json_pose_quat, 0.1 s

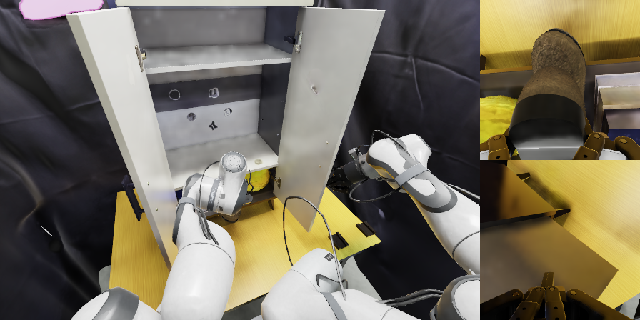R 306 -604 335, 45 48 -75, -67 -38 -64, 0. L 466 -260 274, 50 -11 -86, 11 99 -6, 69. Camera -163 -66 940, 75 -29 -60, -36 -93 0
{"right": {"position": [0.306, -0.604, 0.335], "rotation": [0.338, -0.824, 0.445, -0.091], "gripper": 0.000}, "left": {"position": [0.466, -0.260, 0.274], "rotation": [0.264, 0.045, 0.963, -0.043], "gripper": 0.069}}

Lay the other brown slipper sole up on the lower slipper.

{"right": {"position": [0.306, -0.603, 0.335], "rotation": [0.339, -0.824, 0.445, -0.091]}, "left": {"position": [0.470, -0.260, 0.264], "rotation": [0.269, 0.038, 0.962, -0.040], "gripper": 0.030}}
